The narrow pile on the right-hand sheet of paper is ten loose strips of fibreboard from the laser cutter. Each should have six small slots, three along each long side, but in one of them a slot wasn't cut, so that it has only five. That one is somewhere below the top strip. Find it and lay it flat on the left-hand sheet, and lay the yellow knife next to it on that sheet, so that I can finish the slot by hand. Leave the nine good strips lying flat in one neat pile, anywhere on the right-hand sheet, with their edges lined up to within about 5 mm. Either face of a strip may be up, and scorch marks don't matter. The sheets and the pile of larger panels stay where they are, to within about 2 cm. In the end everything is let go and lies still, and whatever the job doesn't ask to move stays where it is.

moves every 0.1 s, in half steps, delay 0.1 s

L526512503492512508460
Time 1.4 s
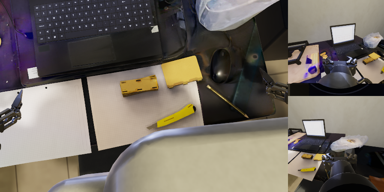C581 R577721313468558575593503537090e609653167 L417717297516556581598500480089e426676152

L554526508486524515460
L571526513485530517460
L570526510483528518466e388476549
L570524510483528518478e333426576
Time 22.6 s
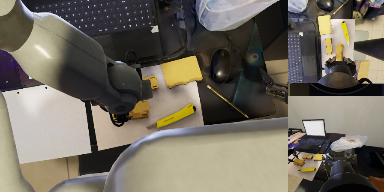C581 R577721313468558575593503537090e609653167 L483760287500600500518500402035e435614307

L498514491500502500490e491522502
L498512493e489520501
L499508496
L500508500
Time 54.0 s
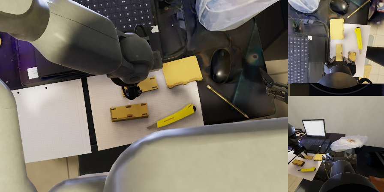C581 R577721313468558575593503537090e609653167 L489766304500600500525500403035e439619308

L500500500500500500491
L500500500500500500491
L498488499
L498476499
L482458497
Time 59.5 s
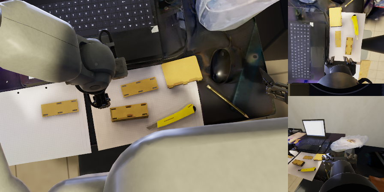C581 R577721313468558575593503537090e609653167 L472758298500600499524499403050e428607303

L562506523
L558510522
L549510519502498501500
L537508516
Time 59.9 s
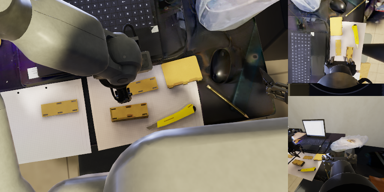C581 R577721313468558575593503537090e609653167 L484759302500600499525499403050e436610306

L522516510
L511522507e500528506
L503522503e495528505
L503516503
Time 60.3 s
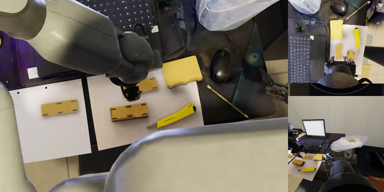C581 R577721313468558575593503537090e609653167 L489762303500600500525500403050e439615307

L503512505
L501510504
L499510504
L497512503
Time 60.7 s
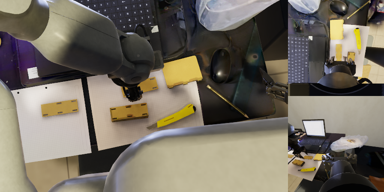C581 R577721313468558575593503537090e609653167 L490765303500600500526500403050e439618308

L498512501
L498510501
L499504502
hold
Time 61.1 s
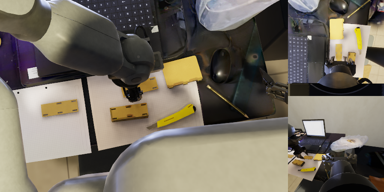C581 R577721313468558575593503537090e609653167 L490767303500600500526500403050e440619308

hold
hold
hold
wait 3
L498500499500500500474
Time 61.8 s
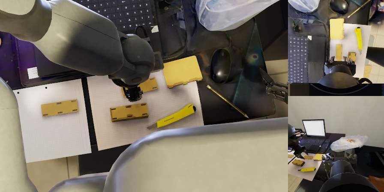C581 R577721313468558575593503537090e609653167 L490767304500600500526500403050e440619308

L498500499500500500474
L499500502500500500482
L499500502500500500491
L499500502500498500491
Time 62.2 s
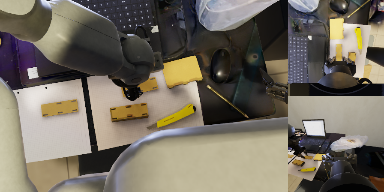C581 R577721313468558575593503537090e609653167 L490767303500600500525500403035e440619308

L500500500500498500491
L500488500
L500478500
L495460486500502500490
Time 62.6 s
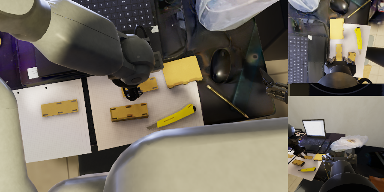C581 R577721313468558575593503537090e609653167 L490765303500600500526500403035e439618308

L489448470500504500490
L482464450500508500490
L480486443498508499490
L480496443498508499490
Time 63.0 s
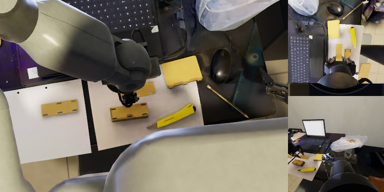C581 R577721313468558575593503537090e609653167 L487758297500600500523500403035e437612306

L484496460
L492496477
L492500481500502500490
L492502481
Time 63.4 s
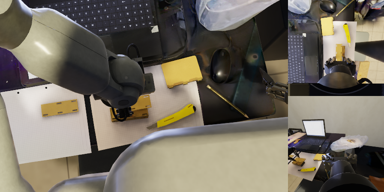C581 R577721313468558575593503537090e609653167 L485758290500600500519500402035e435612306

L492502477498504499490
L493502480
L494502482
L495502486
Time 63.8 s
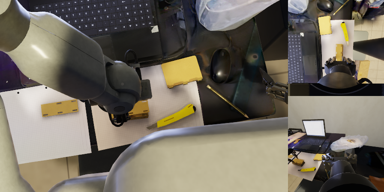C581 R577721313468558575593503537090e609653167 L483758287501600500517500402035e434612306

L497506489
L500510494
L499512496
L500508500
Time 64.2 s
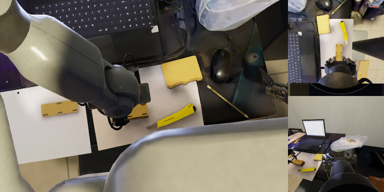C581 R577721313468558575593503537090e609653167 L483759285501600500517500402035e434613306

hold
hold
hold
hold
L501502498500502500517
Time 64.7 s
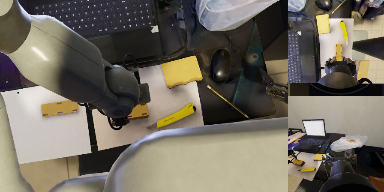C581 R577721313468558575593503537090e609653167 L482760285501600500517500402035e434614306

L500502500500502500517
L506490500500498500510
L513478497
L541480501503494497500
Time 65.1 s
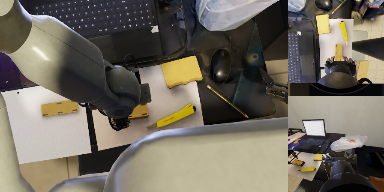C581 R577721313468558575593503537090e609653167 L483759285501600499518499402049e435614307

L565488498503488495500
L553496495502490494500e505526505
L552498497502490494500e500532506
L561500495502486494500
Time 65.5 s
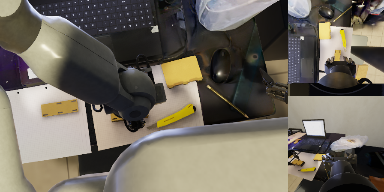C581 R577721313468558575593503537090e609653167 L493757284503600502526501403049e438616307

L578500496502488492500
L554500498502492494500
L550500499501492496500e503542505
L552502499501490496500e501552504
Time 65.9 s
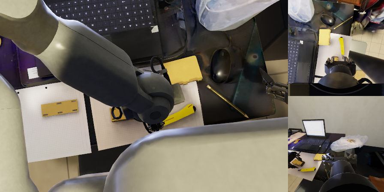C581 R577721313468558575593503537090e609653167 L505757284507600503534501406049e441622309

L555504496500490494500
L542502499501492496500
L533502498501494496500
L527502499501496496500e496534499
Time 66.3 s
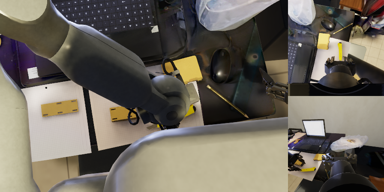C581 R577721313468558575593503537090e609653167 L514758283509599504540500408049e443629309

L518506501e492538500
L513510499500498500500
L508510502
L506510500501498498500
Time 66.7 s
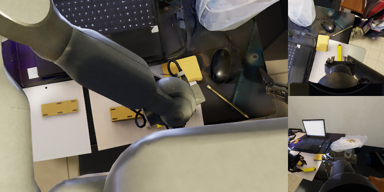C581 R577721313468558575593503537090e609653167 L518759283510599505542500409049e443634309

L506510500
L504510499
L506510502
L504506501
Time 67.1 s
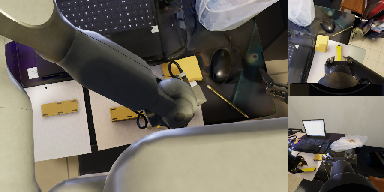C581 R577721313468558575593503537090e609653167 L519761283511599505543500410049e444636309

Le496510499
Le494508498
hold
hold
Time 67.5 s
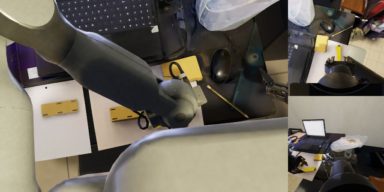C581 R577721313468558575593503537090e609653167 L520762283511599505543500410049e444638309

hold
L499514502
L502528501
L501528496
L503518497
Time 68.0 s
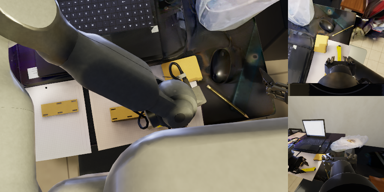C581 R577721313468558575593503537090e609653167 L520765283511599505543500410049e444640309

L502508499500500500463
L501502498500500500463
L501500498500502500473
L501500498500500500491
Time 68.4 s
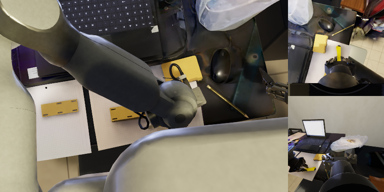C581 R577721313468558575593503537090e609653167 L520766283511599505543500410020e445641309

L501500498500500500491
L501500498500500500491
L501488498
L501474498
L487452501501502498490
L473440501
